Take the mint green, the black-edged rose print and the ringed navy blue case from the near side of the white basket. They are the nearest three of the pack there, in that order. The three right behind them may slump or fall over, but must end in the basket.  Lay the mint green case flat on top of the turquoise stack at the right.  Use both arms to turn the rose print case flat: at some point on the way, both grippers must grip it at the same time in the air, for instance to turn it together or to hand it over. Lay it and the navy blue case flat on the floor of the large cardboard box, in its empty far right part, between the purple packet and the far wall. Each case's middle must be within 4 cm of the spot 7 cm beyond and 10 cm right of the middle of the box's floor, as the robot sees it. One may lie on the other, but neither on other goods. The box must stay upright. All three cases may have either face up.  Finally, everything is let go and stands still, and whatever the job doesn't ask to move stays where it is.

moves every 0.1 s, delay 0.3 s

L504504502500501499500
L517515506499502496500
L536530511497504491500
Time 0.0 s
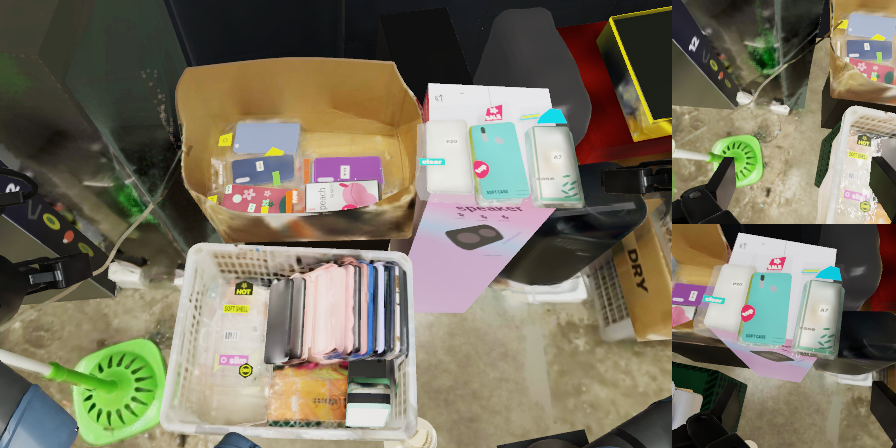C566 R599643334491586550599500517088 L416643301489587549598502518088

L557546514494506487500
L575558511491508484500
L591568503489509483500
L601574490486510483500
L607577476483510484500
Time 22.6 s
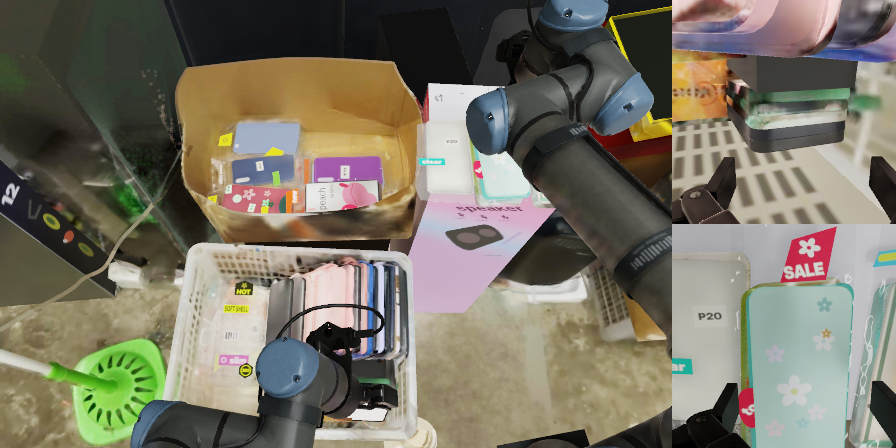C566 R579699380500600500600500506087 L517739270538592493593462502087

L506512499
L503510499
L501509499
L500509499
L500509499
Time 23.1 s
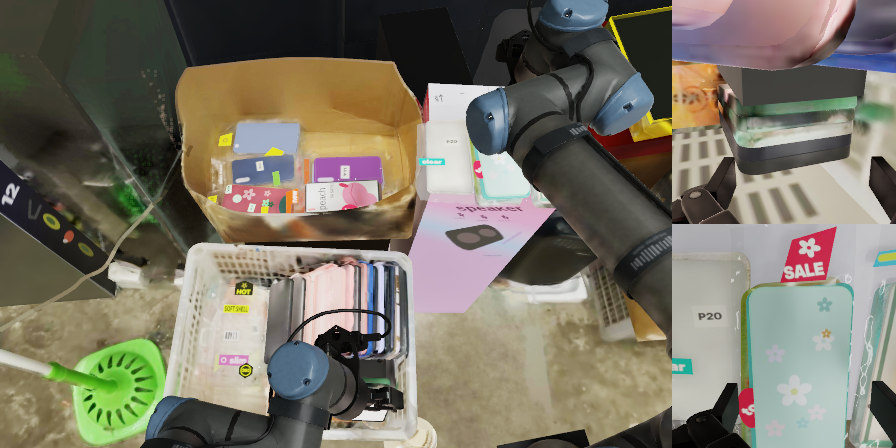C566 R579699380500600500600500506087 L519744270538592493593462502087

L500507499
L500506498
L499503499
L498501500
L494498501500501502500
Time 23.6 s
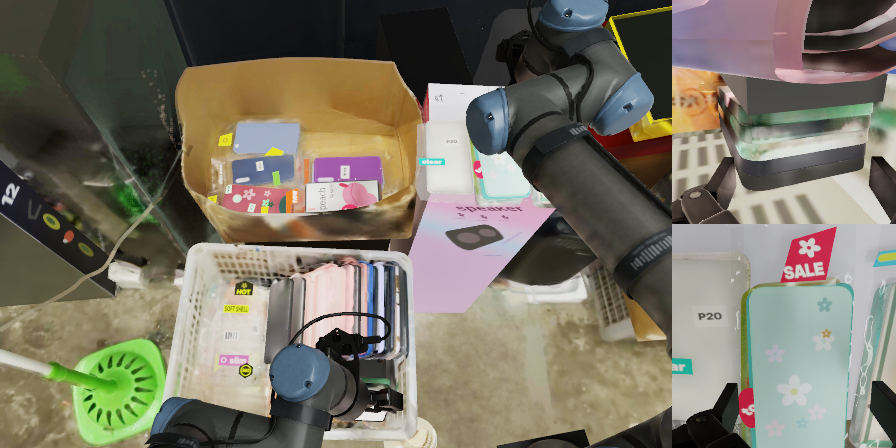C566 R579699380500600500600500506087 L520748269538592493593462502087

L491496501500501504500
L487494502500501508500
L486493502501501510500
L490495502501501507500
L490496502501501507500
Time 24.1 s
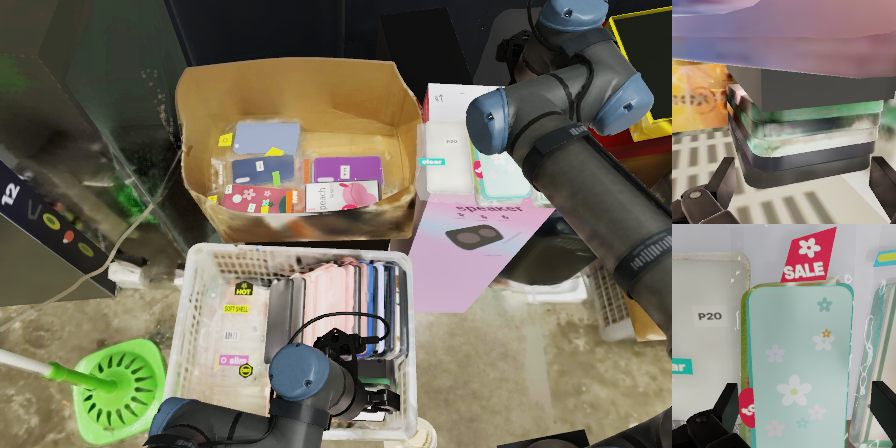C566 R579699380500600500600500506087 L517748269534594492594466501087

L489496502500501509500
L491499501501501509500
L497505500500500505500
L501507499
L501506499
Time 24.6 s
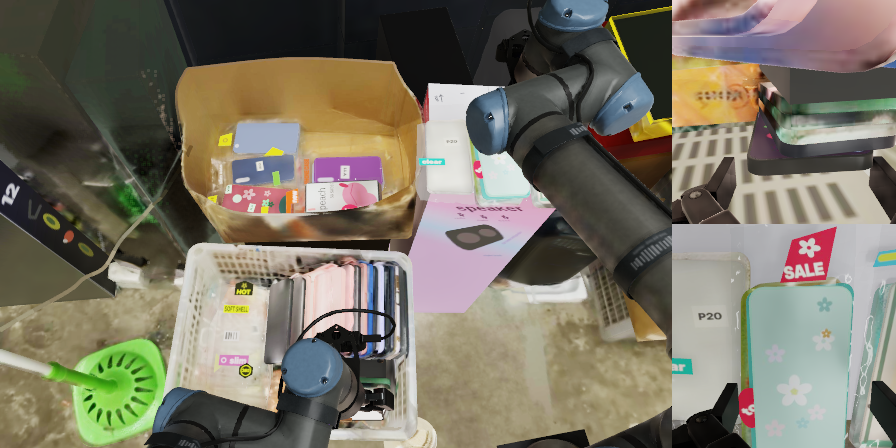C566 R579699380500600500600500506087 L512746270521597492598479499087

L500502500500500500460
L500501500500500500460
L499500500500500500460
L500500500500500500460
L499494500500500500460
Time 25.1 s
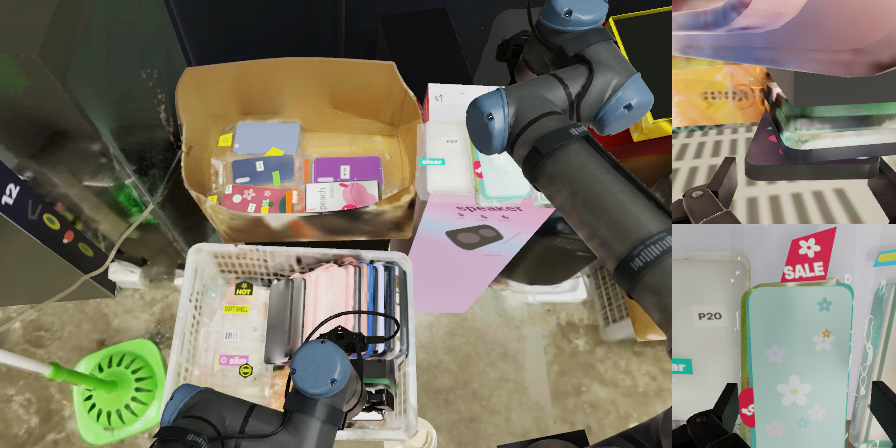C566 R579699380500600500600500506087 L512747270519598492598481499081

L499488501500500500460
L499483501
L499486502
L499486501
L499485502
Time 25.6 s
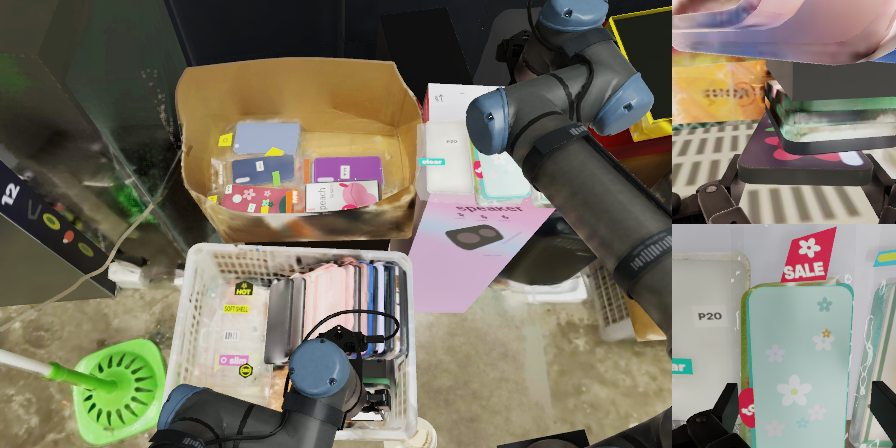C566 R579699380500600500600500506087 L512745269519598492598481500076

L499483501
L499486502
L499486501
L499485502
L498483501
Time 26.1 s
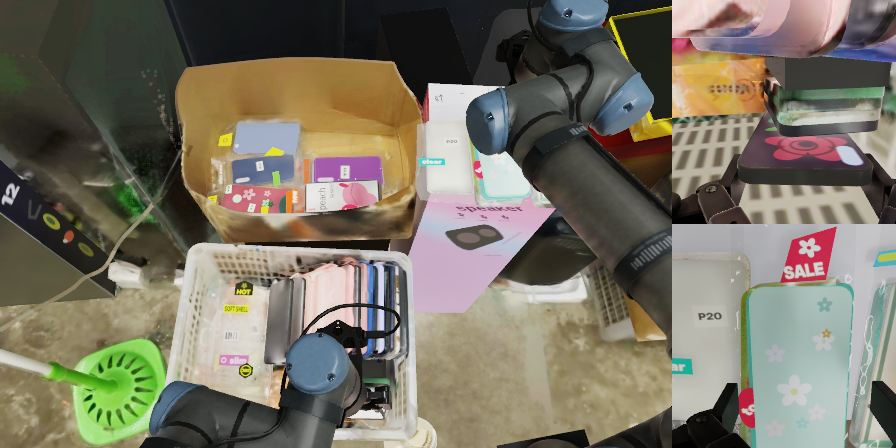C566 R579699380500600500600500506087 L511738270519598492598481499076

L498486502
L499492501
L500497501
hold
hold
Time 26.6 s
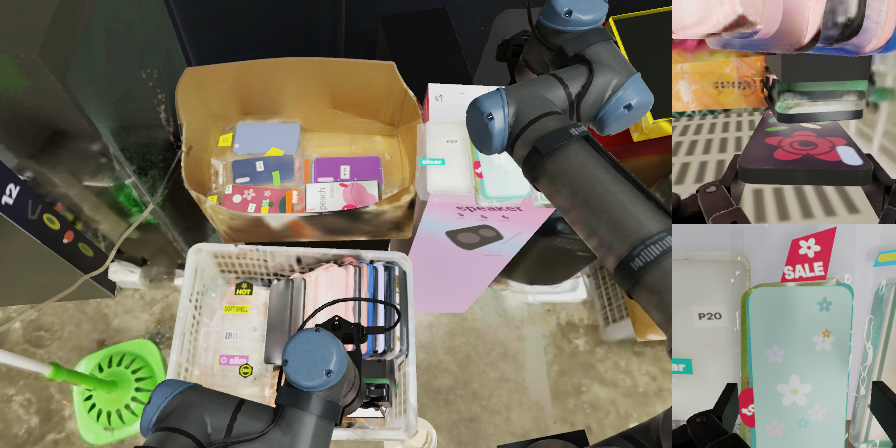C566 R579699380500600500600500506087 L511732270519598492598481499076

L499497501
L497492503498500498490
L495484506497500495490
L493475509495500491490
L491467510495499489490
L489459511494498487490
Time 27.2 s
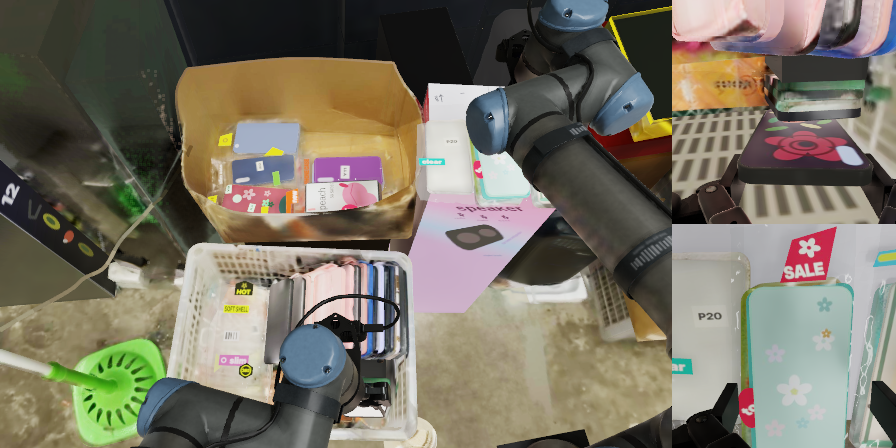C566 R579699380500600500600500506087 L510730270520598491598480500076

L488453511496497485490
L488448511497496483490
L489446510499495482490
L490445509501494482490
L491447509503494483490
